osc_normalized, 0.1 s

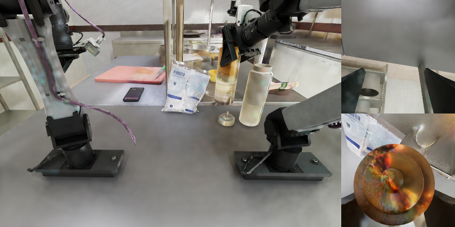R 264 -174 206, 73 40 -55, 48 -88 0, 64. L 217 392 183, 0 0 -100, -97 -25 0, 86. Camera -318 4 339, 86 4 -50, 3 -100 -2

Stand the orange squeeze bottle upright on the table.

[-0.049, 0.075, 0.000, -0.004, -0.001, 0.045, 0.46, 0.000, 0.000, 0.000, 0.000, 0.000, 0.000, -1.00]
